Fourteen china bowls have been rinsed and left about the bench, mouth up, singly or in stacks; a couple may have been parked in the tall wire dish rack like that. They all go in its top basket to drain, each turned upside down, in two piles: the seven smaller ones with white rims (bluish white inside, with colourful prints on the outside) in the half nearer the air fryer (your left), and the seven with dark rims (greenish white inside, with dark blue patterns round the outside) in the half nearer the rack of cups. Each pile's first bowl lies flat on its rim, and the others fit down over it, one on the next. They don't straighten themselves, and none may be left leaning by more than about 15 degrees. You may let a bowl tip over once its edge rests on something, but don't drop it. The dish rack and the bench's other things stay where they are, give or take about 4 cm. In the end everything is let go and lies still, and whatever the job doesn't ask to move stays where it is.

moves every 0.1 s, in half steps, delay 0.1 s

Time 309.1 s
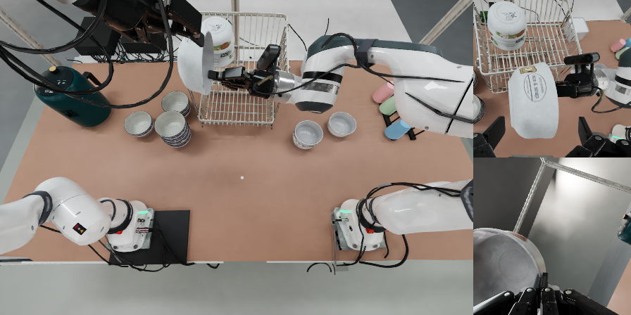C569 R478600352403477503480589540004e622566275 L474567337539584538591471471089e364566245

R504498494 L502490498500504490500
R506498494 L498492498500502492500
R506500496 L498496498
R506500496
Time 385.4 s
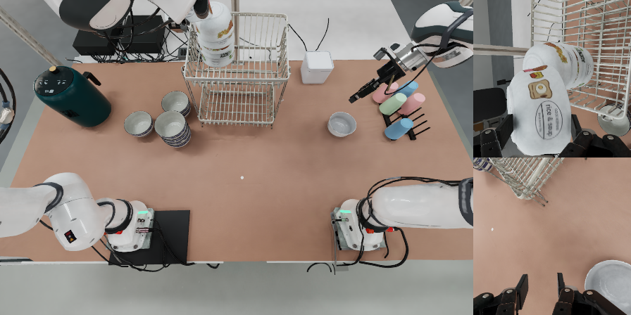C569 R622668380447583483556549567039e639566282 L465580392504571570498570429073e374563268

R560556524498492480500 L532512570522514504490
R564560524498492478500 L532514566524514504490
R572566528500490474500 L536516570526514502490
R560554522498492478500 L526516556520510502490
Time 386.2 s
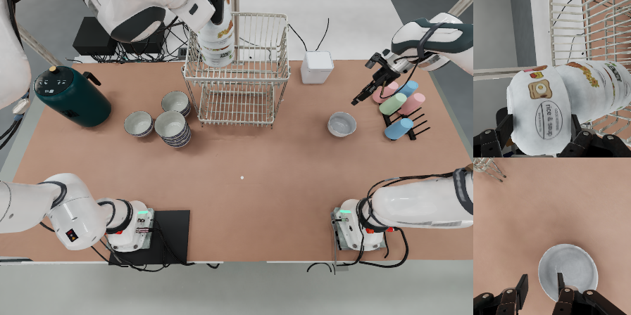C569 R637685390466593484561534572039e640569294 L475585409513557581490582444073e380564275

R558558522498492480500 L504530522518502496490
R558562522498492478500 L500528516518500496490
R562566524498492476500 L498528514518500496490
R548550516496494482500 L496522508514500496490
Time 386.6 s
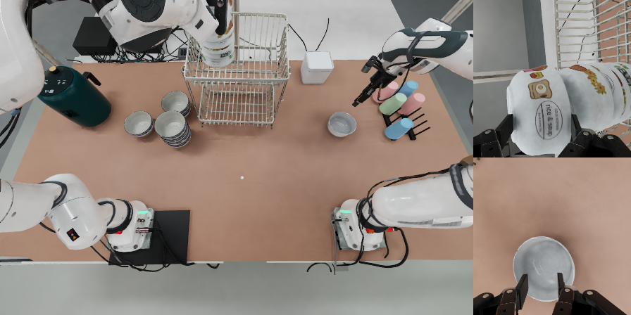C569 R646695395477596485561526575039e641572301 L477590413514549586490587452073e381564276

R538550510496496484500 L496514504508500496490
R532546508496498486500 L496506502506500496490
R530544504496498488500 L496500502
R528540502496498488500
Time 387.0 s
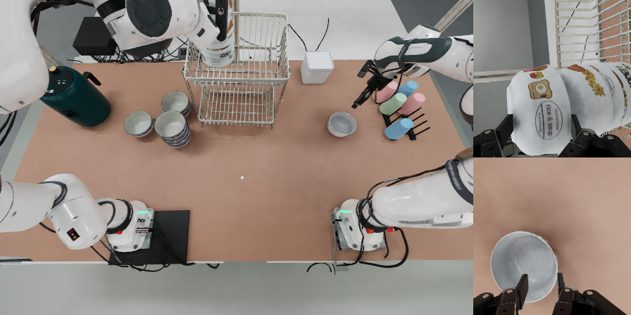C569 R649702398482597485561523576039e642575306 L477592414514547587491588454073e381564276

R524530500496498490500
R520526496496500490500 L496502500
R516520494496500492500 L496502498
R514520492496500492500 L498500496
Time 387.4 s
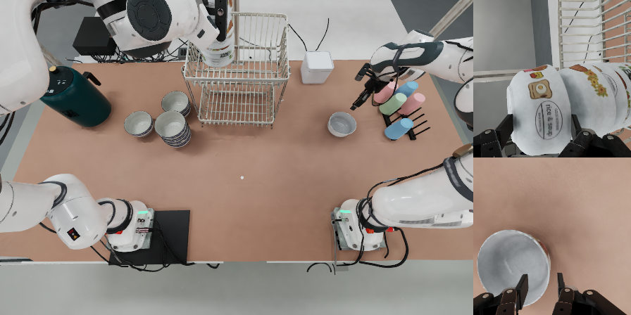C569 R651707399484598486561521577039e642577309 L477592415515545588492589455073e381564276

R514520490494500492500 L498498496
R514522488494500494500 L498496496
R514520488494500494500 L496496496
R514516488496500494500 L496496498
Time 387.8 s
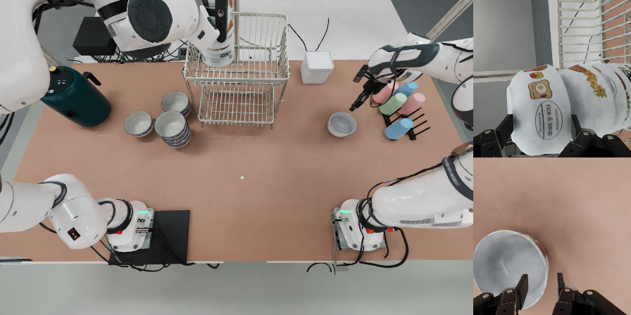C569 R651709399484598485561521577039e642577310 L477592414515545588492589456073e381564276

R514510490496500494500 L496498498
R512504488496500494500 L496498498
R512502488496500494500
R512500488496500494500
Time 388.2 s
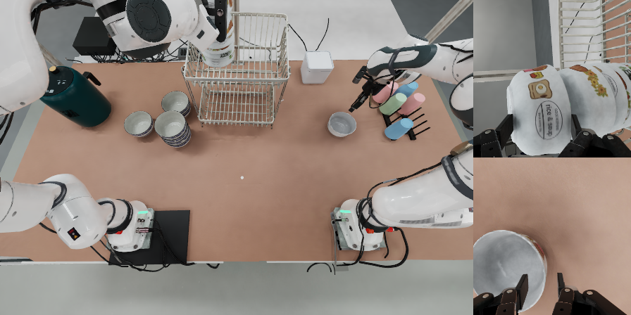C569 R651711399484598486561521576039e642578311 L477592414515545588492589456073e381564276

R512500488496500494500
R510500488496500494500
R508500488496502496500
R504500490
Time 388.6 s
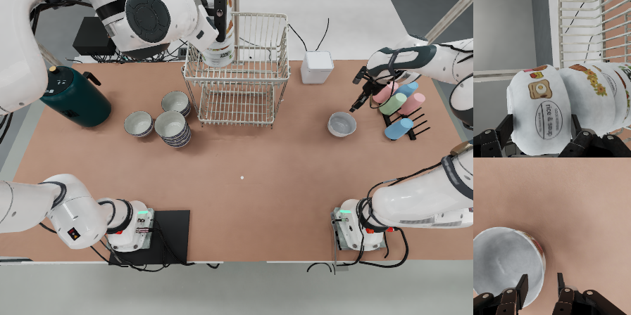C569 R652711399487598485561520577039e642578311 L476592414515545588492589456073e380564276

R500500490
R500500492
R498500494
hold
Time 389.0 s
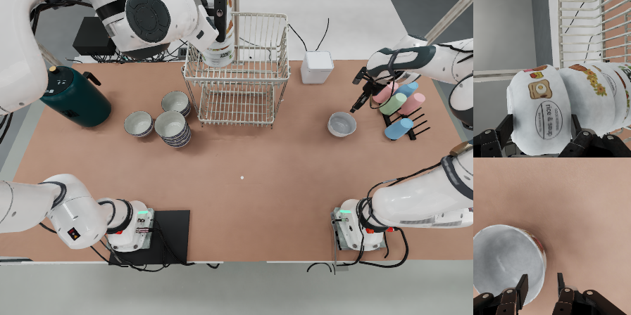C569 R652711398487598484561521576039e642578311 L476592414515545588492589456073e380564276

hold
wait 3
R496508498 L500502500502500500490
R492520496 L500504498506500500490
R488534496 L500508498508500500490
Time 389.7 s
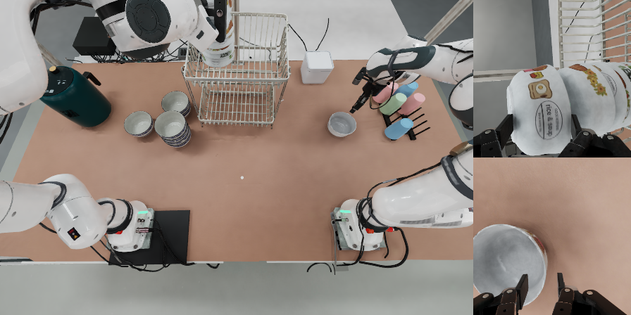C569 R652711397487598483561521576039e642578311 L476592414515545588492590456073e380564275

R488546498 L502514496508500498490
R490542504 L502512494506502498490
R492544506 L502514494504502496490
R492540508 L502514494504502496490
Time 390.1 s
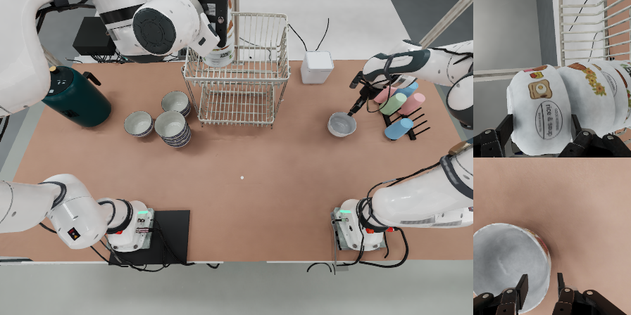C569 R651716395487598482561522576039e642579312 L476594414514541590491591460073e380564275

R494534510 L500512496
R494528510 L502516494
R494524510 L502518494
R492522510 L502516494
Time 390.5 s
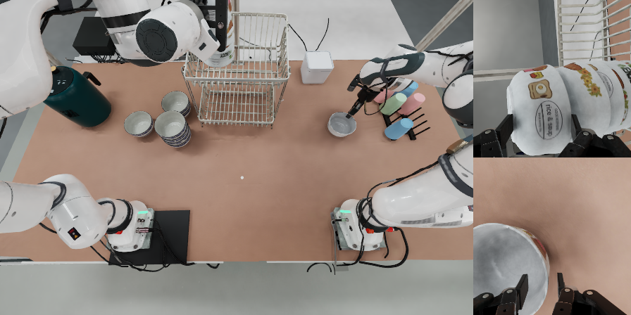C569 R651720395488598482561522576039e642580314 L476596414514540591491592461073e380564275

R492516510 L502516494
R492514512 L502516494
R492510512 L502512496
R492510512 L502510494
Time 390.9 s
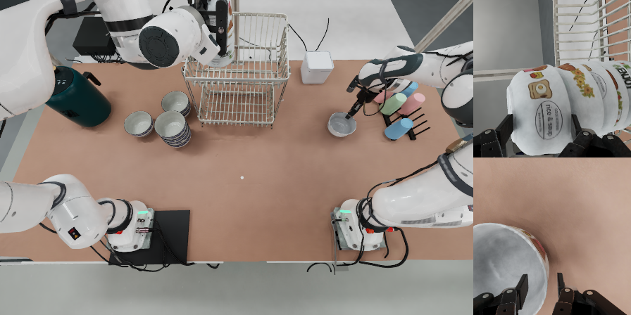C569 R651721394488598482561522576039e642581314 L476598413514540591491592461073e380564275

R492510512 L502508494
R492510512 L502504496
R492508510 L502502496
R494506506
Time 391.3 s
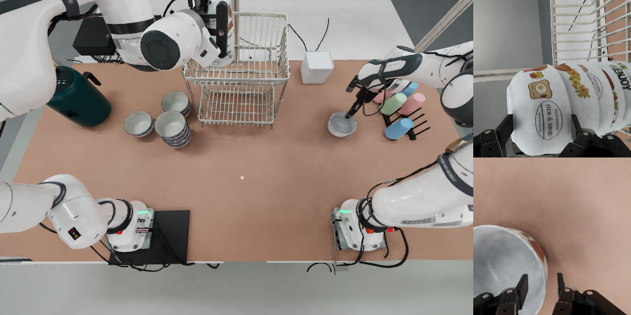C569 R651721395488598483561521576039e642581315 L476600413514540591491592461073e380564275

R496504504
hold
hold
hold
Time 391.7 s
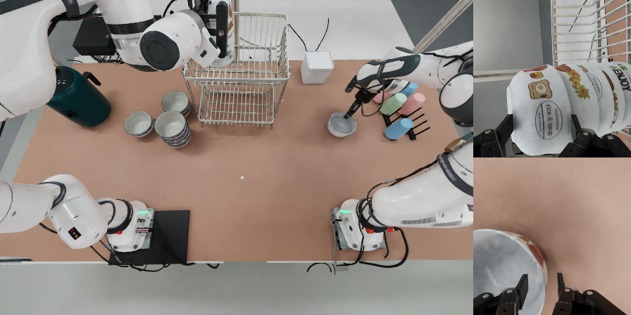C569 R650722396488598484562521576039e642581315 L476599413515539591492592461073e380564275

hold
hold
hold
hold
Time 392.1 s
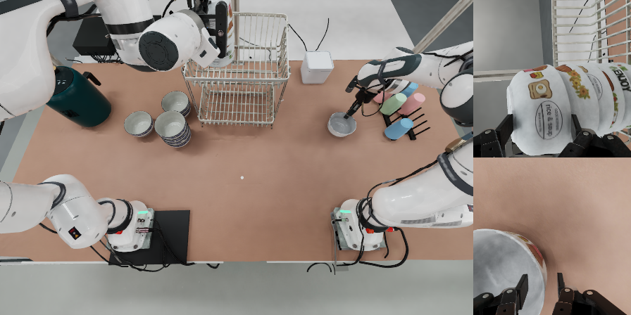C569 R650722396487598484562521576039e642581315 L476599413516539591492592461073e380564275

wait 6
R502498500500498500460 L500500500500500500517
R502498500500498500460 L500500500500500500517
R500498500500500500461 L500500500500500500517
R500498498500500500476 L500500500500500500512
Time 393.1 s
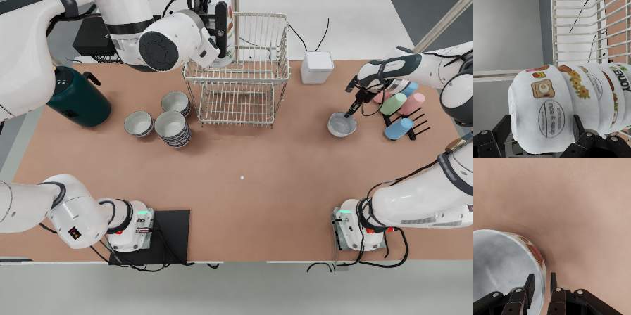C569 R650722396487598484561521576008e642581315 L476599413516539591492592462090e380564275

R500498498500500500492
R500498498500500500493 L498506502
R500498498500500500493 L498506502
R500498498500500500493 L498506502
L500504502
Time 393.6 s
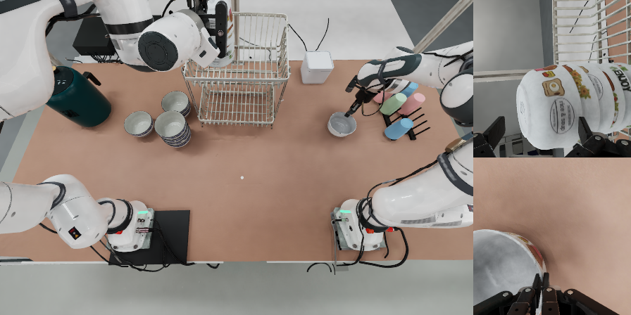C569 R650722396487598484561521576007e642581315 L476599412516539591492592462089e380564275

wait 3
R500488498 L500500498
R500478498 L498500492
R500454498 L498496482
R498430496 L496490474
R484404490498502504493 L492472462
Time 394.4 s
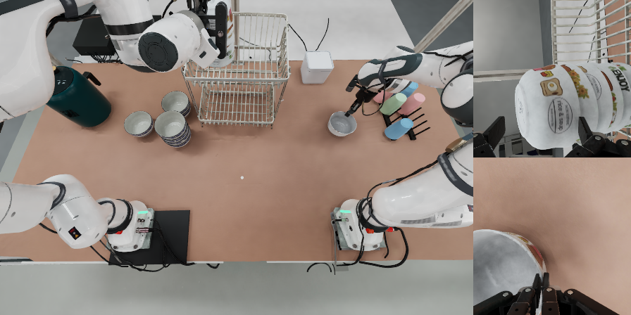C569 R650720396487598484561521576007e642580313 L476599412516539591492592461089e379564274

R472386484496502508493 L490454452
R446380472496506514493 L486434444498496500500
R424380464496508518493 L482424438494494498500
R416396460496508520493 L484434438490492496500
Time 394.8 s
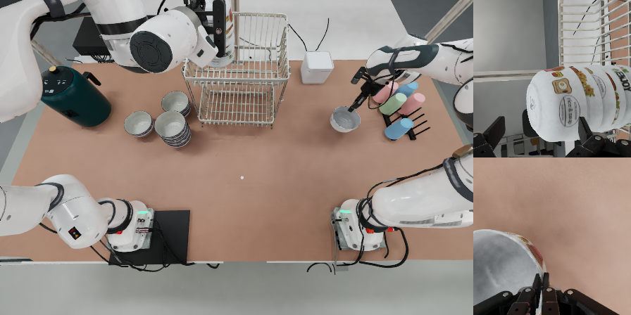C569 R644704395480597483561526575007e641575306 L476591406516538591495593463089e376563270

R416414456496508518493 L488450440486492494500
R422428454494508518493 L492464446484492492500
R444452460496508512493 L498484458484494496500
R446454462494508512493 L500490460482492492500
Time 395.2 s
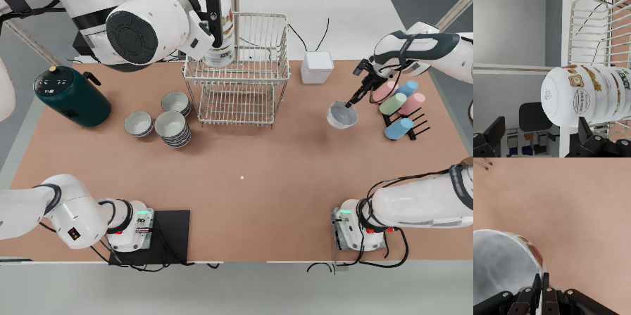C569 R633693391471594482559532574007e639571299 L474583400515539591502592460089e373563266

R442450462494510512493 L502494458480490488500
R432442458494510514493 L502490454476486484500
R444450466496508510493 L504490460480490488500
R442446464496510510493 L504488458480488486500
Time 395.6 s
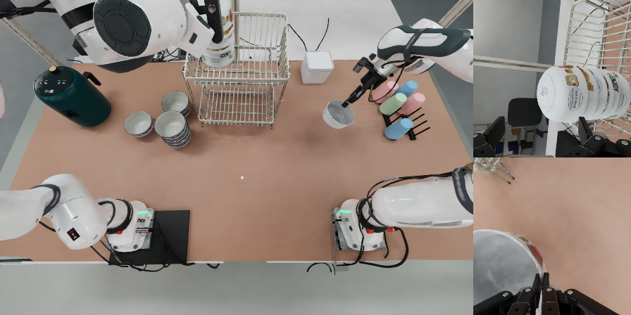C569 R625687387463591481557538573007e639569294 L473582395513545588510588454089e371563264

R438442460494512512493 L506490454478486482500
R430438458492512514493 L506490450476484480500
R444450464494510510493 L508492456480488484500
R442448464494510510493 L508490456478488482500
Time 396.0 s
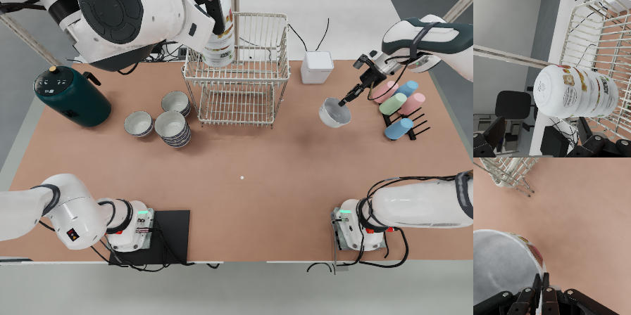C569 R616679383456588481555543571007e637567289 L473580391511550586521583449089e370563263

R436446462494512512493 L506492452476488480500
R428438458492512514493 L506492448474486478500
R444450464492512510493 L508494454478490484500
R442448464492512510493 L508492452478490482500
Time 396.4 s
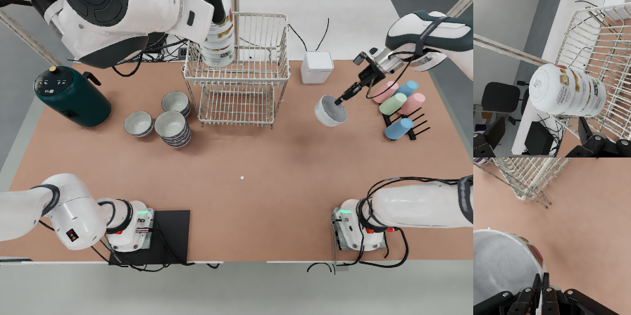C569 R608672380449584481553548569007e636566284 L473578386511555583532577444089e370563262

R438446462492512512493 L510494450476488480500
R430440460492512514493 L508494444474486478500
R444450464492510510493 L510494452478490484500
R442448464492510510493 L510494450478490484500
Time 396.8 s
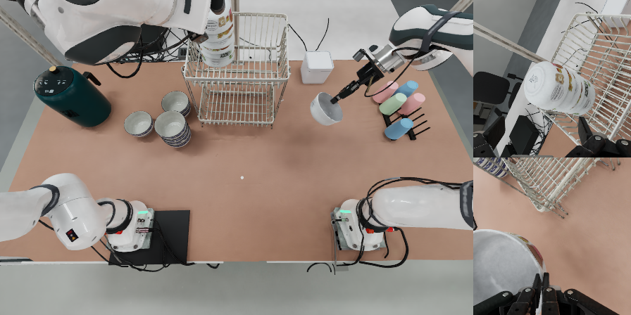C569 R598664376441579481550554567007e636565278 L473575380511561579544568441089e369563261

R438444462492512512493 L510494446476490480500
R430438460492512514493 L510494442472488478500
R444452464492512510493 L510496450476492482500
R442450464492512510493 L510494448476492482500
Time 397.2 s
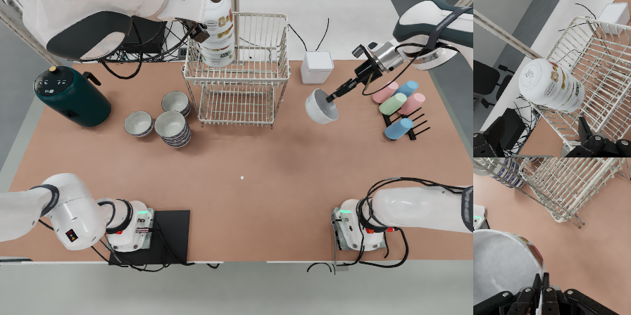C569 R589656372435574481547559566007e635564273 L472574376512565575555558440089e368563260

R436448464490512512493 L512494444474490480500
R426442462490512516493 L512494438472488478500
R442454468490510512493 L512496446476492484500
R440456468490512514493 L514494444476492484500
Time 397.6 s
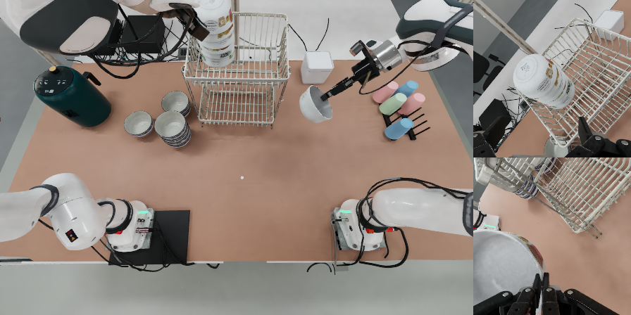C569 R580649369429568481544563564007e634564269 L472572371514570570564548440089e368563259

R434454470490512516493 L514496442476492480500
R422450470488512518493 L514494436472490478500
R438460474488510512493 L512496444478494482500
R434462474488510514493 L512494442476494482500
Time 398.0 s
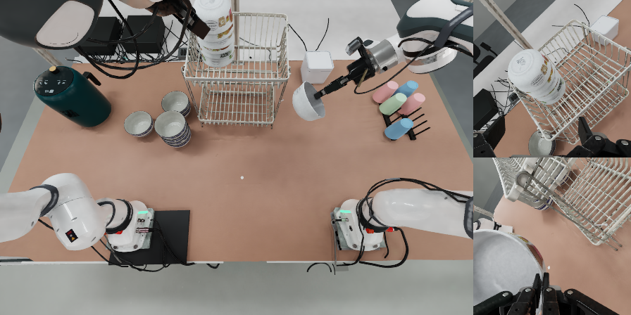C569 R571644367423562482540568562007e634564266 L473570367516573567571538441089e367563259

R428460476488512516493 L512494440474492480500
R418456478488514520493 L512494434472490478500
R436466480490512514493 L514494444476494484500
R434468482490512514493 L514494442476496482500
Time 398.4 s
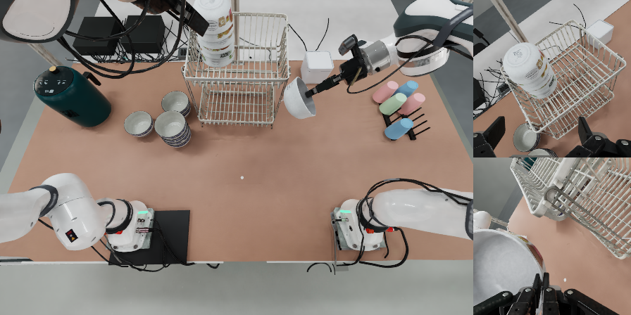C569 R560638364417553482534573559007e633564264 L472569362519576562579526444089e367564258

R430464484488514516493 L514494438476494480500
R418458484488516520493 L514492434472492478500
R436468486488514514493 L512494442476496484500
R434468482488512514493 L512492440476496482500
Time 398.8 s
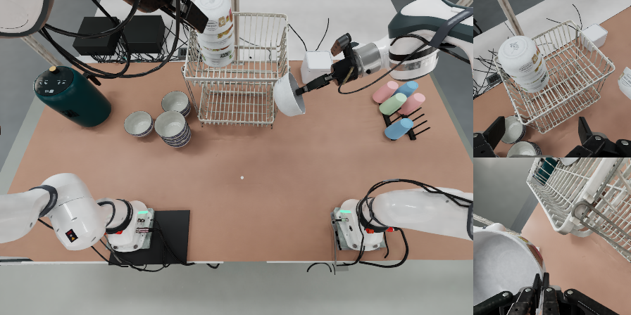C569 R550633363411544484528577557007e633564263 L473567357523578558584514448089e366564257

R430464482488512516493 L514492438476494480500
R420458482488514518493 L514492432474492478500
R438468484490512514493 L512494440476496484500
R436468484490510514493 L510494438476496482500
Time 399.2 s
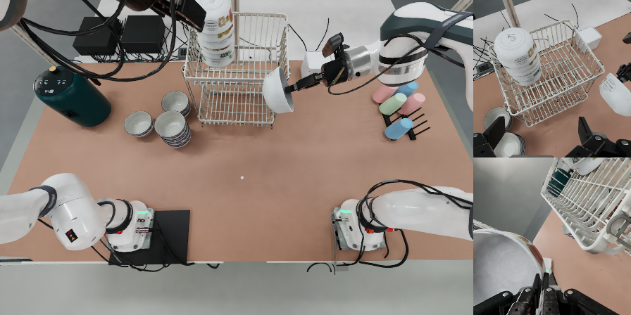C569 R537628361407533486521582554007e633564262 L473565351528580553588500453089e364564256

R432464484488510516493 L512492436474494480500
R422460484488512520493 L512490432472492478500
R438470486490510514493 L510492442478496482500
R434472486492508516493 L510494442478496484500
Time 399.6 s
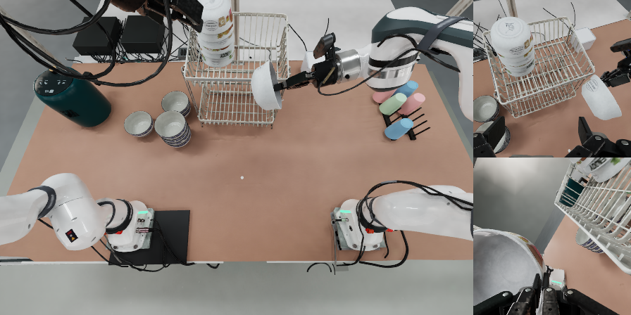C569 R528623359404524489516585551007e632564262 L473563346532581549591489459089e363564254

R430468488492510518493 L510496442478496482500
R420464488492510522493 L510498438474496480500
R436476490492508516493 L510500446478498484500
R432478490492506516493 L506508454482500486500
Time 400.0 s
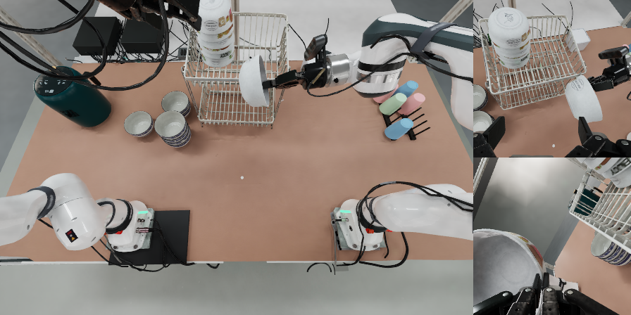C569 R518617357401514492509587549007e631564261 L474561342537581546591478465089e361565253

R428474496490506518493 L506516460482500488500
R416470498490508522493 L506522462482500488500
R428480500492506516493 L506520466484502490500
R422478502492506516493 L506520474488504492500
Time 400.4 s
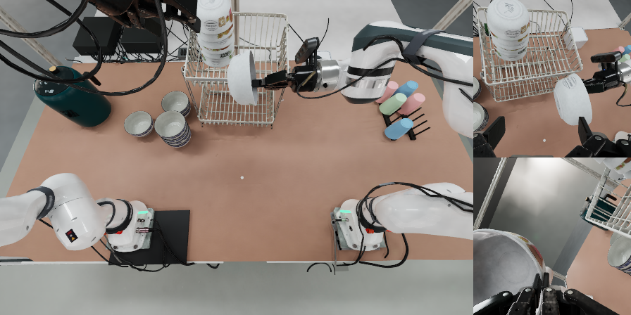C569 R509612354400504495501588547007e631564261 L474562339539582543591472470089e360565252

R416470504492506518493 L508522482490506492500
R404462506490506522493 L510524486492506492500
R420472506492504516493 L510522484492508492500
R420476506492504516493 L508516482492508494500
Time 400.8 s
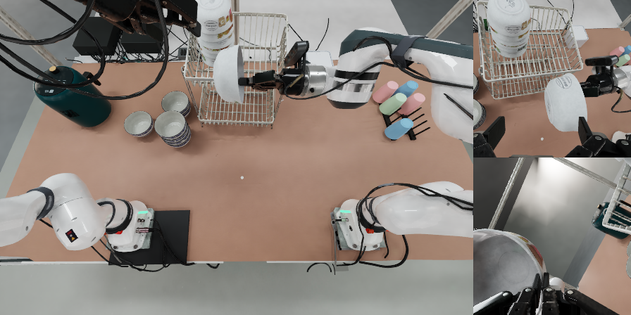C569 R497607352400493498493589545007e629564264 L474565339539582542591470472089e359565251

R426478508492504516493 L508510478492508494500
R428476508492504516493 L508506478492508494500
R432480506492504514493 L508504478492508494500
R442486508492502510493 L508504480494508496500
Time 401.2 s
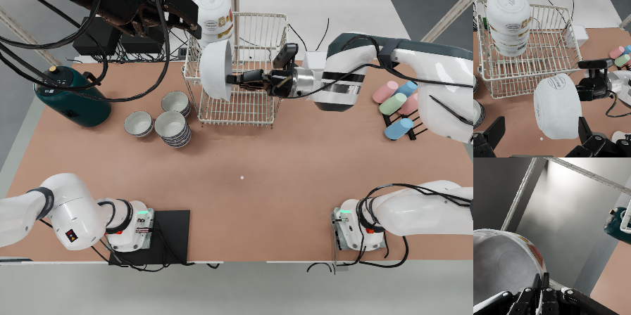C569 R490603351401485500487589544007e627564267 L474565339540582541591470472089e358565251

R450488508492502508493 L506504484496506496500
R456490510492502506493 L504502488498506498500
R458490510494502506493 L502502494
R460492508494502504493
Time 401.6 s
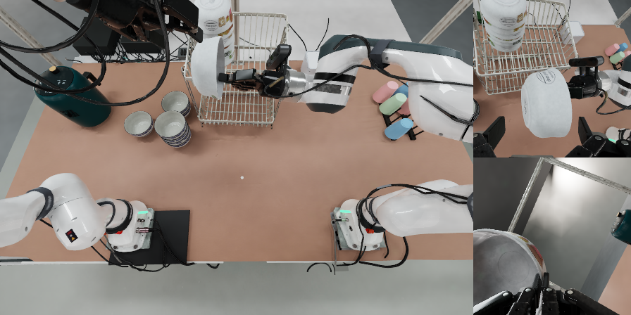C569 R486601351402481502483589543007e625565270 L474566337542582539590467472089e358566251

R460492506494502504493
R462494506494502504493
R462494506494502504493
R468498506494500504493
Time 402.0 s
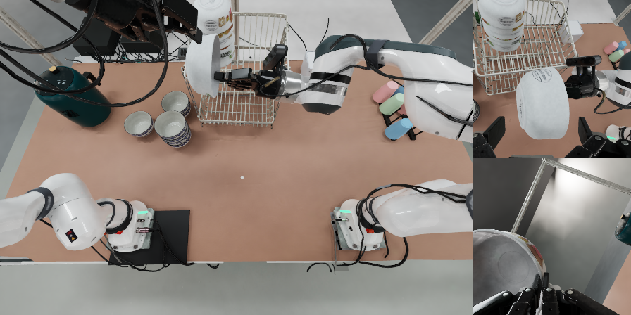C569 R482600351402478503481588543007e624565272 L474566337543582538590467470089e357566250

R472500508
R478502508
R480500508
R480500506
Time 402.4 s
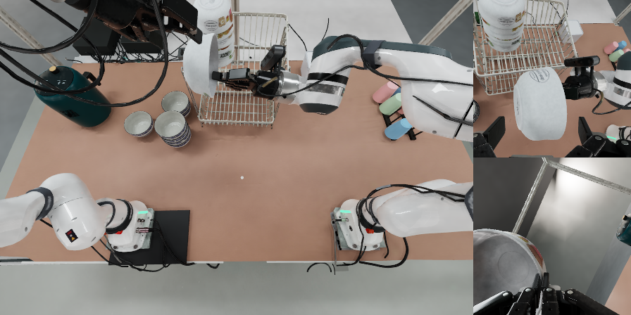C569 R481600351403477503481588543007e623565273 L474566337543582538590467470089e357566250

R480498506
R482500506
R486502506
R494502504
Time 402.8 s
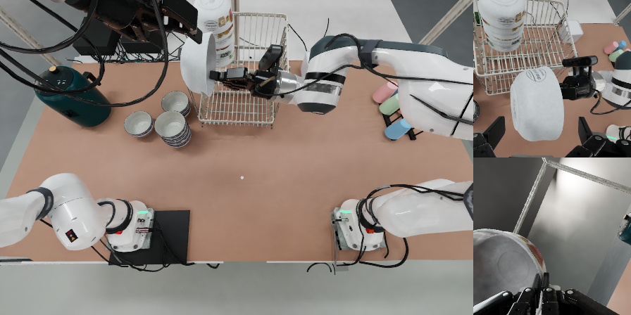C569 R479599351403477503480589541007e623565274 L474566337543582538590467470089e357566250

hold
hold
R504498500
R504498498
